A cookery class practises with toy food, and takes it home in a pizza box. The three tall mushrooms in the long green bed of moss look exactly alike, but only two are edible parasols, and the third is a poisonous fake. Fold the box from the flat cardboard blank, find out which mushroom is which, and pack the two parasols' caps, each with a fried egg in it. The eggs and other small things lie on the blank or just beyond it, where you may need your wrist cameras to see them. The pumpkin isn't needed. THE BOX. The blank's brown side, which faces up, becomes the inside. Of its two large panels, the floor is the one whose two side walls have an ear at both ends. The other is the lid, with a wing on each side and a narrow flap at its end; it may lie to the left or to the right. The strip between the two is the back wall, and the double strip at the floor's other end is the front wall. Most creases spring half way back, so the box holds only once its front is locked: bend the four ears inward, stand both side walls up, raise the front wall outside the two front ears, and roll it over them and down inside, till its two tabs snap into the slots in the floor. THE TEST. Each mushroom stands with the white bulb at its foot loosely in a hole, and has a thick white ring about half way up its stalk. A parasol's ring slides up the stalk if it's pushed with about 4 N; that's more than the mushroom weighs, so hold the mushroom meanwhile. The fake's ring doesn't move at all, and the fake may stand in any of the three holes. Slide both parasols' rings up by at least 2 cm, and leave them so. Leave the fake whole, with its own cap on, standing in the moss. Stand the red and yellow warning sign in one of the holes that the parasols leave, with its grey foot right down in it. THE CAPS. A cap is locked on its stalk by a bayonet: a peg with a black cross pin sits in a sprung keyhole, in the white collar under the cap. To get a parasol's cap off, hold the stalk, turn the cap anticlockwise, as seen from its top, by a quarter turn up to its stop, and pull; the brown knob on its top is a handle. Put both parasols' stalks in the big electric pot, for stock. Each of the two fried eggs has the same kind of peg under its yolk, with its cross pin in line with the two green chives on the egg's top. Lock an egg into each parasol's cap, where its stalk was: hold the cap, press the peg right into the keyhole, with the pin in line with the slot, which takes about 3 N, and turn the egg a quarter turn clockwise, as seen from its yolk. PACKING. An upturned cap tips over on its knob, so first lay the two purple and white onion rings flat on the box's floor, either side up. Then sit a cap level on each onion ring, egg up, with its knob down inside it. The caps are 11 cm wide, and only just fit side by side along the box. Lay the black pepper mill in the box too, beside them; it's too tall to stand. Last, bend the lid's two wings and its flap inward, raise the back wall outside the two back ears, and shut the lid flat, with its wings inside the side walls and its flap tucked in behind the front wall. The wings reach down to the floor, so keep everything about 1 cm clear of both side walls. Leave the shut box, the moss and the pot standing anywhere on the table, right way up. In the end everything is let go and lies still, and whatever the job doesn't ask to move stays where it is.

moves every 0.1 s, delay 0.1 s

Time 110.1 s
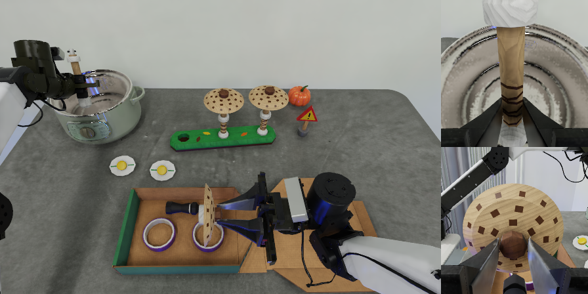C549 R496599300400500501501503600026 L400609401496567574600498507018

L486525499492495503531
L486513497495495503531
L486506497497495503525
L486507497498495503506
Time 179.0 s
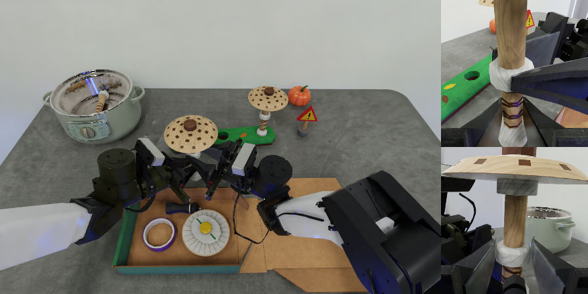C549 R481602341411485543543501590033 L485615341574529561564498423018

R502477501 L501493502
R502470501 L500494501
R502465501 L500497501
R502461501501500504490
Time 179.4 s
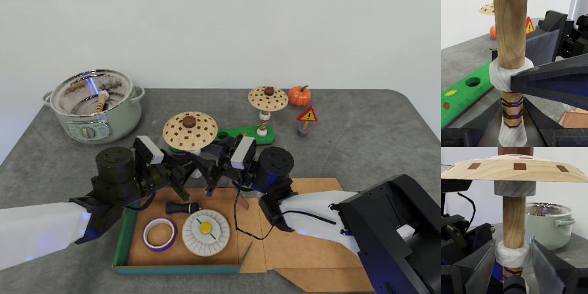C549 R481600341410491543543502590033 L485612342574526562564499423018

R502459500502500504490 L498506500
R502455500503500505490 L498510499497500502490
R502452499504500506490 L497514498496500503490
R502450499505500506490 L497519498495500504490
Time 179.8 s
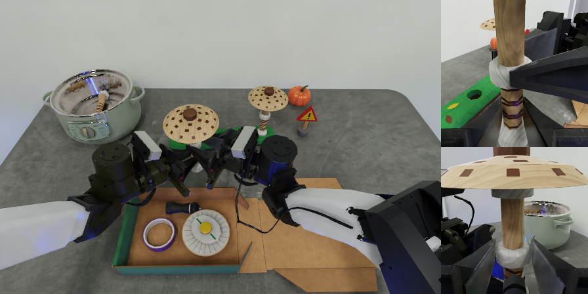C549 R482594342410495544544505590033 L486606342576520562563501423018

R501455498506500507490 L496523497493500504490
R501459498508499507490 L496526497492499505490
R500470497508499508514 L496529496491499505490
R499479497508499508500 L496529496491499506490
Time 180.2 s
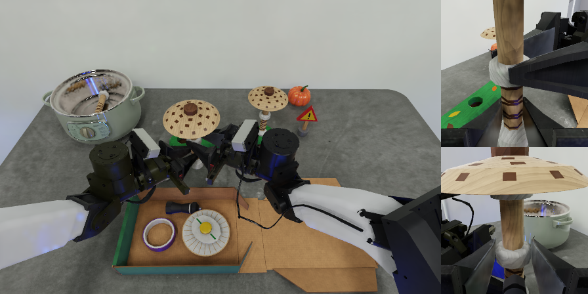C549 R482592342410496544544507590034 L486605343576518562563502422018

R499488497509500507508 L496528496491499505490
R498504498505500504500 L498514498496500503490
R499504498504500504507 L498510499497500502490
R499499499505500504507 L498510499497500502490
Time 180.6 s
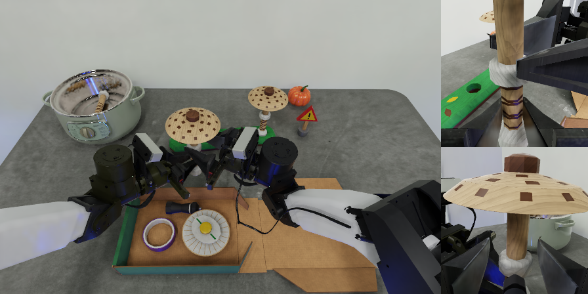C549 R481596341410493543543505590046 L485610342575524562564500423018

R515493492506500505500 L498510499497500501490
R531490485505500505500 L498510499497500501490
R537484483506500505500 L499510499497500501490
R534481485506500504500 L499510498496500501490
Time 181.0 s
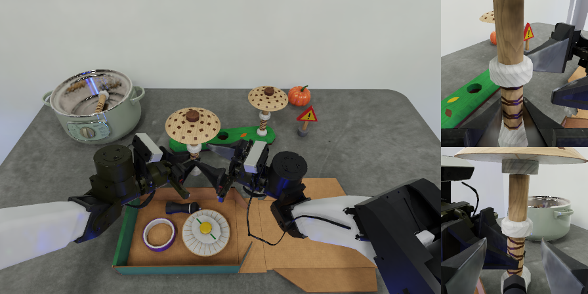C549 R489602338410493544544506590051 L485610342575524562564500423018

R518480489506499504500 L499510498496500501490
R506481495506500504500 L499510498496500501490
R500481498505500504500 L498510498496500502490
R500482499505500503500 L498510498496500502490
